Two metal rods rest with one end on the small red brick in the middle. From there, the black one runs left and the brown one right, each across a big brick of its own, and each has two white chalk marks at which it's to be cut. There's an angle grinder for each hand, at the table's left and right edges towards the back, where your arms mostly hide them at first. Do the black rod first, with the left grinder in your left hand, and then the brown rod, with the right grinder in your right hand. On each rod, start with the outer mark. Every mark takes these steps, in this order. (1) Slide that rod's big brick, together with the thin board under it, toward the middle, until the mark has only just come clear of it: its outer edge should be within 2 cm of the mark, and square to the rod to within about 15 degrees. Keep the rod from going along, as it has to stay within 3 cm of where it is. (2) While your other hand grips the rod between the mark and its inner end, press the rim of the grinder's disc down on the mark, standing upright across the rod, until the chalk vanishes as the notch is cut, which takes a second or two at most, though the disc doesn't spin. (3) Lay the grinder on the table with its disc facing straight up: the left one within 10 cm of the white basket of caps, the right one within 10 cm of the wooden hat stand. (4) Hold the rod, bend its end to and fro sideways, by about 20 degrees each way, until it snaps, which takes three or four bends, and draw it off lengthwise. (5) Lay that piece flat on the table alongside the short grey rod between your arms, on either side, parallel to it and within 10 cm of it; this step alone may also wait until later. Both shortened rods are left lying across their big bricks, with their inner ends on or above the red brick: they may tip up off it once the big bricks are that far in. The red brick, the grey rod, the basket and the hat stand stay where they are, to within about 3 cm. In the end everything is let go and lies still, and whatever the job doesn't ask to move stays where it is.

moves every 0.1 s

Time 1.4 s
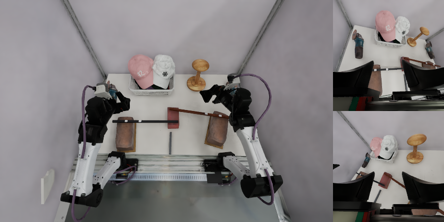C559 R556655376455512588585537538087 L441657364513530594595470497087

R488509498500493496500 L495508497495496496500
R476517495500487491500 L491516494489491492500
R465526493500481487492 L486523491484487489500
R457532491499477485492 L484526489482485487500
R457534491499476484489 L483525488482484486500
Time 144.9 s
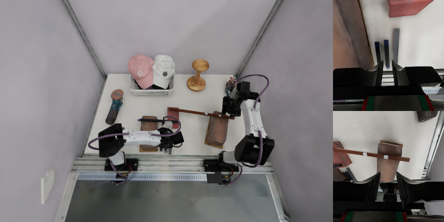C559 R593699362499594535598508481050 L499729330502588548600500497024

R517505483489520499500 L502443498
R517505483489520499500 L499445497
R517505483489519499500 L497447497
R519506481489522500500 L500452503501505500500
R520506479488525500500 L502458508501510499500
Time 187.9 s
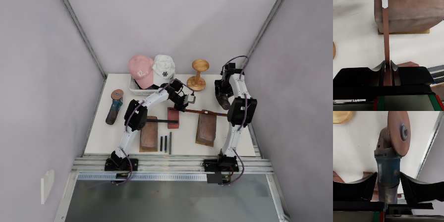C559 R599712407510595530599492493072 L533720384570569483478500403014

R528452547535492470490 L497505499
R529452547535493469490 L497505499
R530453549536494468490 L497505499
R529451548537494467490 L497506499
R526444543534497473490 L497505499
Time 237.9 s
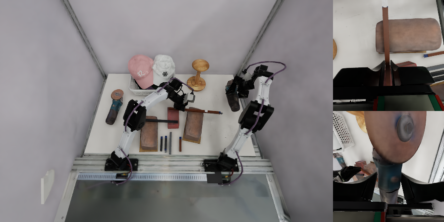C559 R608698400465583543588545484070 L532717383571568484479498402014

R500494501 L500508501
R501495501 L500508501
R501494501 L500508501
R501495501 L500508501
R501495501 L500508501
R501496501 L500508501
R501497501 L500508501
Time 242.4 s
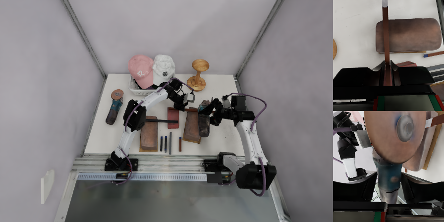C559 R552685353435559549553581474070 L532717383571568483479498402014

R490513515500501504490 L500508501
R492513517500502503490 L500508501
R495513520 L500508501
R498513522 L500508501
R499514523 L500508501
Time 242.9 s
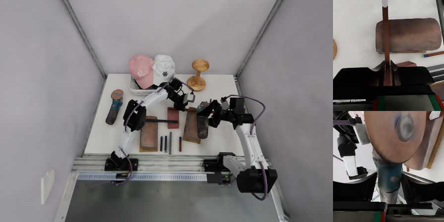C559 R550685351434557549551582474070 L532717383571568483479498402014

R499514524 L500508501
R500513523 L500508501
R500510522 L500508501
R501506519503501499490 L500508500
R502501515505500499490 L500508501
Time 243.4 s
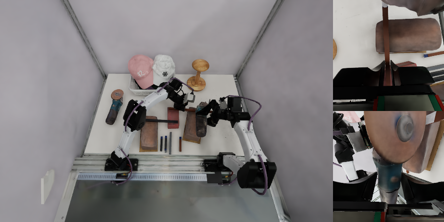C559 R549689355434559547550581469070 L532717383571568483479498402014

R501496510506499500490 L500508501
R500495505505499500490 L500508501
R500495503504499500490 L500508501
R500497500 L500508501
R500498499 L500508501
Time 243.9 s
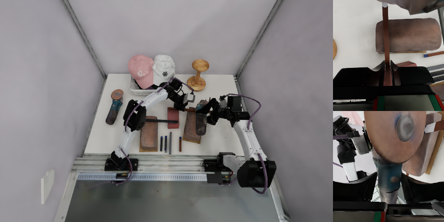C559 R550689357435557550550582472070 L532717383571568483479498402014

R500498499 L499508501
R499498499 L500508500
R499498499 L500508501
R499498499 L500508501
R499498499 L500508500
R499498499 L500508501
R499498499 L500508501
R499498499 L500508501
R499505498 L500508501
R499512498 L500508501
R499517498 L499508501
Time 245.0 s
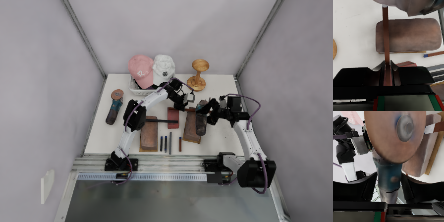C559 R550691357435557550551582473070 L532717383571568483479498402014

R499520497 L500508501
R500518496499500501490 L500508501
R500515497499500501490 L500508501
R500514495496501501490 L500508501
R501517490491502501490 L500508501
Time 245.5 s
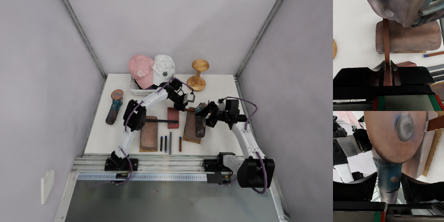C559 R550696357435557549551582472070 L532717383571568484479498402014

R501516489490502501490 L500508501
R501515489490502501490 L500508501
R501514489490502501490 L500508501
R501514489490502501490 L500508501
R500514489490502501490 L500508501
R500514489490502501490 L500508501
R500514490490502501490 L499508501
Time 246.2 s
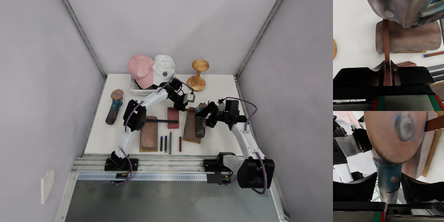C559 R550697357435557550551582473070 L532717383571568484479498402014

R501513490490502500490 L500508501
R501512491490502500490 L500508501
R501511491490502500490 L500508501
R502490498493500498490 L500508501
R503469506497499496490 L499508501
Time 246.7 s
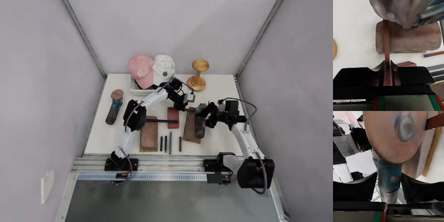C559 R550697356434559548551581470070 L532717383571568484479499402014

R511460519500496490490 L499508501
R520454534508493485490 L499509500
R529462547515489481490 L499509500
R537471553521487478490 L499509500
R535480546521487479490 L499509500
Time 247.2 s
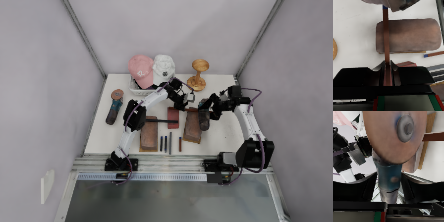C559 R556690364439571537561571464070 L532717383571568484479499402014

R535486542518486478490 L499509500
R535488539516484477490 L499509500
R532484536516485479490 L499509501
R536484540518485478490 L499509501
R540484541517485477490 L499509500
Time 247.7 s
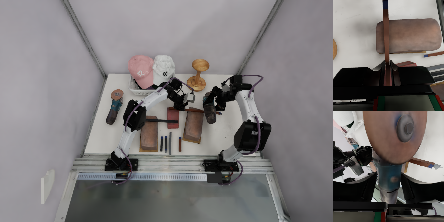C559 R565692375449580531576559474070 L532717383571568484479499402014

R536484536515486478490 L499509500
R538485538515486477490 L499509501
R539486535514487477490 L499509501
R538484531513487477490 L499509500
R532483524513489481490 L499509500
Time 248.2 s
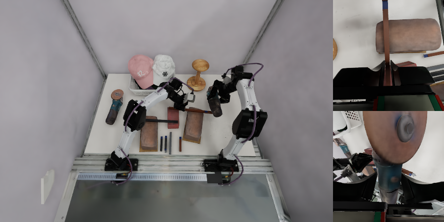C559 R575693387459586529587547484070 L532717383571568484479499402014

R530483521513490482490 L499509500
R527482517512491483490 L499509500
R527480518511491483490 L499509501
R527480520512491484490 L499509500
R526481519512492484490 L499509500
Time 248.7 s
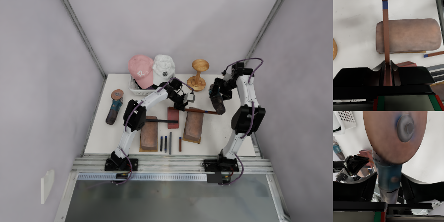C559 R579693391464589528591540490070 L532717383571568484479499402014

R525481516512493485490 L499509500
R524481513511493485490 L499509500
R524480513511493485490 L499509500
R525479515512493485490 L499509501
R523479514512494486490 L499509500
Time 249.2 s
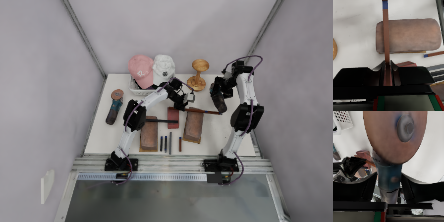C559 R581694394467591527593536493070 L532717383571568484479499402014

R521479511512494487490 L499509500
R520479509511495488490 L499509500
R518479508511495488490 L499509500
R518479508511495488490 L499509500
R518479509511495488490 L499509500
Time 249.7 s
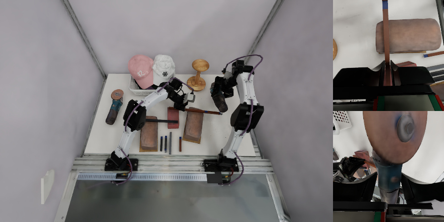C559 R583693394469591527594534494070 L532717383571568484479499402014

R517480509511496489490 L499509500
R514484507509497491490 L499509500
R509490504506498494490 L499509500
R505493502504499496490 L499509501
R502493502504499498490 L499509500
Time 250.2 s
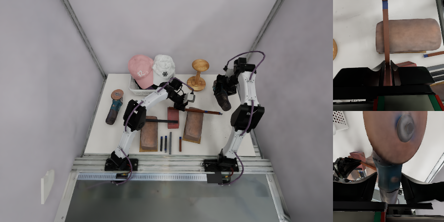C559 R587691396475592531596526499070 L532717383571568484479499402014

R500492502504500499490 L499509500
R499492502504500500490 L499509500
R499492502503500500490 L499509500
R499492502503500500490 L499509501
R499493501503500500490 L499509501
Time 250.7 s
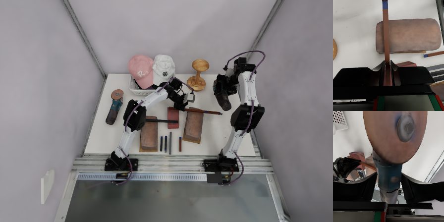C559 R587690396476592532597526500070 L532717383571568484479499402014

R499494501 L499509500
R499496500 L499509500
L499509500
R499502501 L499509500
R499504501 L499509500
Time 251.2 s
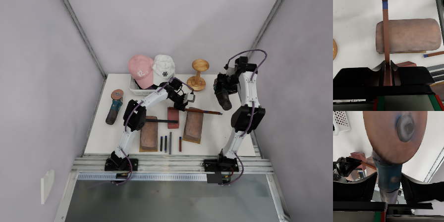C559 R587688396476591535597525501070 L532717383571568484479499402014

R499504501 L499509501
R499504501 L499509501
R499504501 L499509500
R499504501 L499509500
R499504501 L499509500
R499504500 L499509500
R508510507503498494490 L499509500
R517517514506496487490 L499509500
R525522521510494480490 L499509500
R532520524513493474490 L499509500
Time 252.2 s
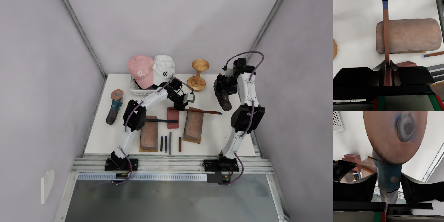C559 R590694399481591536598518504070 L532717383571568484479499402014

R536514527516492471490 L499509500
R536505530519491470490 L499509501
R535499533521491469490 L499509500
R535496535522491467490 L499509500
R534498536522492467490 L499509500
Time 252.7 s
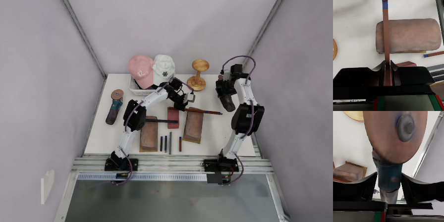C559 R599705404500589545598493516070 L532717383571568484479499402014

R534500537522493467490 L499509500
R530507536521495470490 L499509501
R528511536521497473490 L499509500
R525503534520499477490 L499509500
R523503535520500478490 L499509501
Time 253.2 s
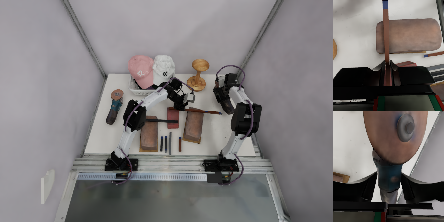C559 R603720407509585552594475525070 L532717383571568484479499402014

R522504537521501478490 L499509500
R521502537521502479490 L499509501
R520504532517503482490 L499509500
R519505529514504484490 L499509500
R518513521509504486490 L499509500
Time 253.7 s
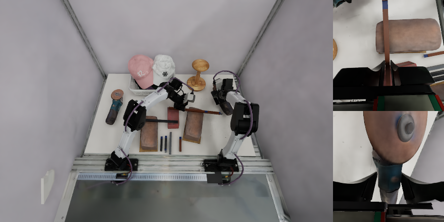C559 R603726410513579559591466525070 L532717383571568484479499402014

R517524511504504488490 L499509500
R515522507502504488490 L499509500
R513527496496504490490 L499509501
R511528491493504490490 L499509500
R509530485491503491490 L499509500
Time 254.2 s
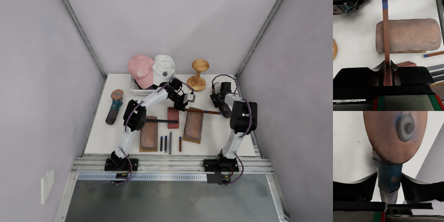C559 R603733407513582555591467527070 L532717383571568484479499402014

R507535475486503492517 L499509500
R505543463481503493517 L499509501
R504547458479503494516 L499509500
R503546455477502495500 L499509500
R503544453477503495500 L499509500
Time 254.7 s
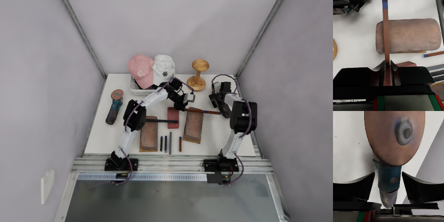C559 R603733408513581557590467527086 L532717383571568484479499402014

R501534450477503495500 L499509500
R499524448477503495500 L499509500
R496510445476499496500 L499509501
R495502443475497496500 L499509500
R494498443472490498500 L499509501
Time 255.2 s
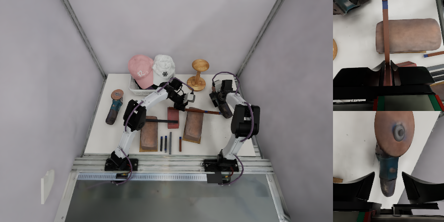C559 R601722405512581557590466529086 L532717383571568484479499402014

R492498445469483500500 L499509501
R488506443467477501500 L499509500
R486514439465475501500 L499509500
R484525435465473501489 L499509500
R483529435467472501489 L499509500
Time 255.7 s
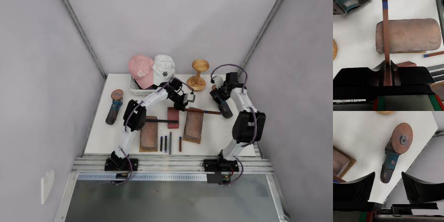C559 R595706399495585552579471554080 L532717383571568484479499402014

R483530437469471502484 L499509500
R481529439471470502491 L499509501
R481527441472470502486 L499509500
R480526441473470502491 L499509500
R480525441473470502487 L499509501
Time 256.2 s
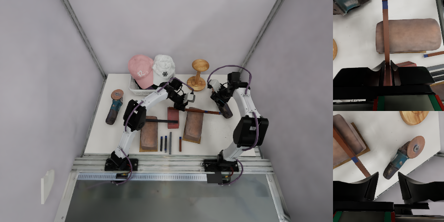C559 R587700390477587543556476579060 L532717383571568484479499402014

R480524441473470502492 L499509501
R478524442473469502487 L499509500
R477523441472468502491 L499509500
R482529447473476500494 L499509500
R490533454473484499500 L499509500
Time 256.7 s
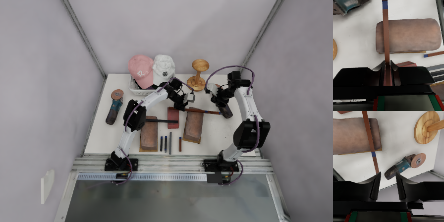C559 R580695382463588531529479593045 L532717383571568484479499402014

R497538460474492498500 L499509501
R500538464475495498500 L499509501
R501539466475497497500 L499509500
R501539467475497497500 L499509500
R502538469476498497500 L499509500
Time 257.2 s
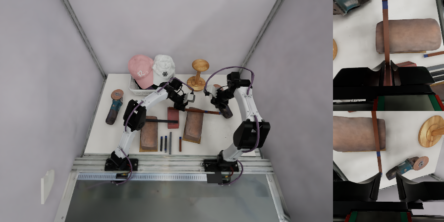C559 R579696379462589525524483596045 L532717383571568484479499402014

R503536472478499497500 L499509500
R504529476481500498500 L499509501
R503517483487500498500 L499509501
R501506489493500499500 L499509500
R500500494 L499509500
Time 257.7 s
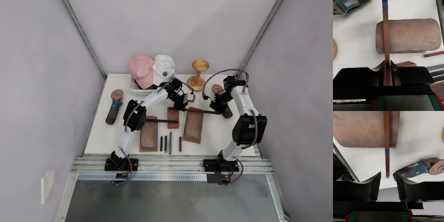C559 R579704374464593509523499597045 L532717383571568484479499402014

R499499498 L499509501
L499509500
R499498502 L499509500
R499498502 L499509500
R500498502 L499509500
R500498502 L499509500
R500498502 L499509501
R500498502 L499509500
R500498502 L499509500
R500498502 L499509500
R499507502502500501500 L499509500
R499516503502499502500 L499509501
R499523502502499502489 L499509500
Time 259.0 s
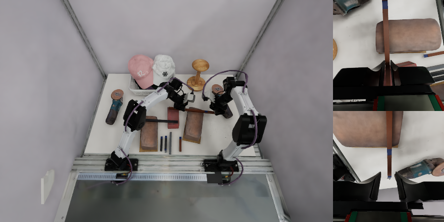C559 R579707372464593507523502597044 L532717383571568484479499402014

R499525503502499502489 L499509500
R499521505503500502487 L499509500
R499517506504500502495 L499509501
R500511506503500501466 L499509500
R500507505503500501469 L499509500
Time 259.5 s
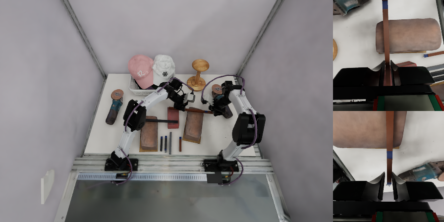C559 R579713373464593508522500598017 L532717383571568483479499402014

R500503504502500501480 L499509500
R499503500501500502487 L499509500
R499503499500500502487 L499509500
R499503499500500502487 L499509501
R499500502499493502490 L499509500
R500498505498485502490 L499509500
R499498509497478502490 L499509500
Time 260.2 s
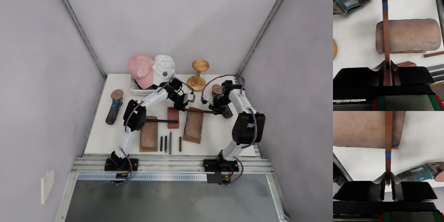C559 R580713374463593506517500598014 L532717383571568484479498402014

R499498511497473502490 L499509500
R498498511497470503490 L499509501
R498498510498469503490 L499509501
R498498508499476502490 L499509501
R498498505500484502490 L499508501
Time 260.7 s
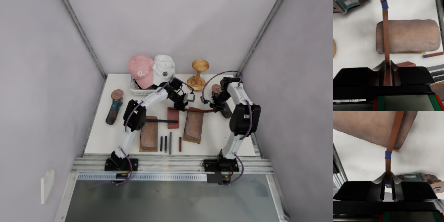C559 R580713378462592492491505599014 L532717383571568484480497402014

R498497499502497501490 L499508501502502501490
R499497495503508500490 L499508501502502501490
R499497491503516500490 L499508501502502501490
R499497489503522500490 L499509501502502501490
R498497488502527501490 L499508500
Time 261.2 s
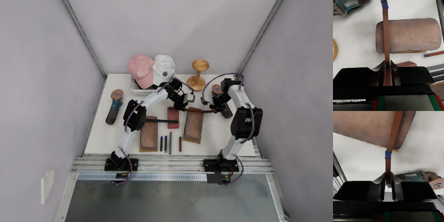C559 R580713376462592500499500600014 L532717383571568483478499402014

R498498489502529501490 L499508500
R497498489502531501490 L499509500
R496498490501532501490 L499509500
R496498490501533501490 L499509500
R495497491501533501490 L499509500
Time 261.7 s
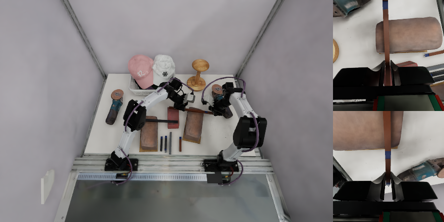C559 R579713371464592515529496595014 L532717384571568483477501403014

R494497491502533500490 L499509500
R494497492502533500490 L499509500498498502490
R495497495501526501490 L499509500498498502490
R496498497500518501490 L499509500498498502490
R499498502498504501490 L499509500498497502490
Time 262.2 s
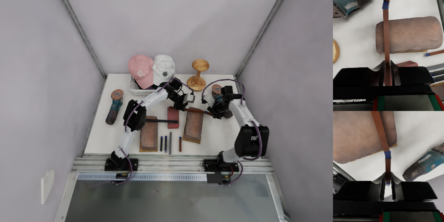C559 R578713368469592525552494585014 L532717384571568483476502403014

R501497506498493501490 L499509500498497502490
R503497509497485501490 L499509500498497502490
R503497512496479501490 L499509500498497502490
R501498511496474502490 L499509500498498502490
R501498511497471502490 L499509500
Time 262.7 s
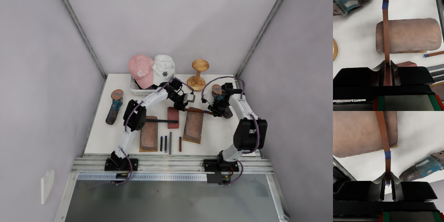C559 R579713371466593515538499593014 L532717383571568484478499402014

R501498511498470502490 L499509500
R500498511498469502490 L499509500
R499498511498469502490 L499509500
R499498511498469502490 L499509500
R498498511498468502490 L499508500
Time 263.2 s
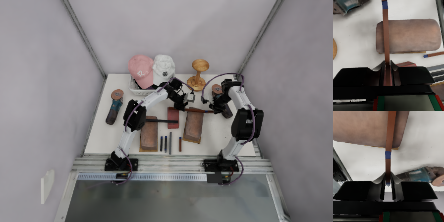C559 R580713375462592500507503600014 L532717383571568484479498402014

R498498511498468502490 L499508500
R498498508499476502490 L499508500
R498498505500484502490 L499509500
R498497499502498501490 L499508500
R499497495502509500490 L499508500
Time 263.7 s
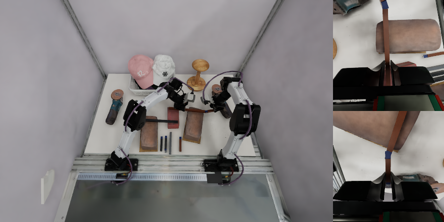C559 R580713378461592492487504599014 L532717383571568484480498402014

R499497491502518500490 L499508500
R499497489503524500490 L499509500
R498498488502528500490 L499508500
R498498488501531501490 L499508500
R497498488501532501490 L499508500
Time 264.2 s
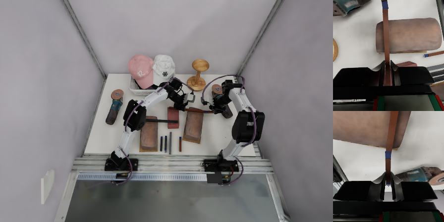C559 R580713374462592507510497599014 L532717383572568483478500402014

R496498488500533501490 L499508500
R495498489500533501490 L499509500
R495498489501532500490 L499509500
R494498490501532500490 L499509500
R494498491502532499490 L499509500
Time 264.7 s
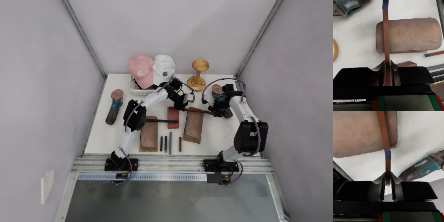C559 R579713370466592522543494590014 L532717384572568483478500403014

R495497494500524500490 L499508500
R496498496500517500490 L499508500
R502497497498507501490 L499509500
R507497496498500500490 L498509500
R508497497 L499509500
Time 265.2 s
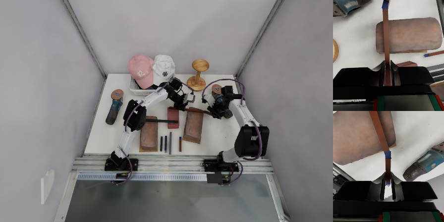C559 R578713369469591526554494584014 L532717384572568483477500403014

R509496496498497500490 L499509500
R512495496499497500490 L499508500
R514495495498496499490 L498509500
R515495494498496498490 L497508500
R517495493497495497490 L496508499499498503490
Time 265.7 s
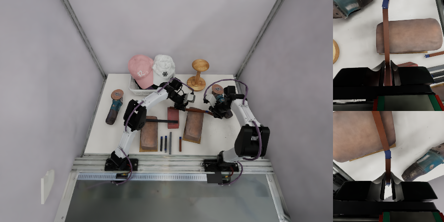C559 R580713369466590526550494586014 L533717384572567483477501403014

R517496492497496497490 L495508499499498503490
R513496495497497497490 L495508499499498503490
R508497498498498498490 L496508499499498503490
R505497499 L496508499499498503490
R505497499 L495508499499498503490
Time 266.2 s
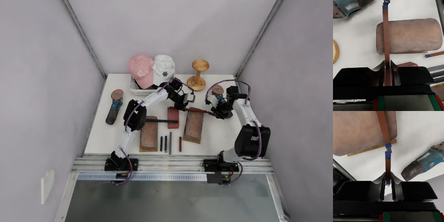C559 R582712367466591524547495588014 L533717384572567483477501403014

R505498499 L496508499499498503490
R504498500 L496508499499498503490
R504498501 L495508499499498503490
R503498501 L495508499499498503490
R503499501 L496508499499498503490
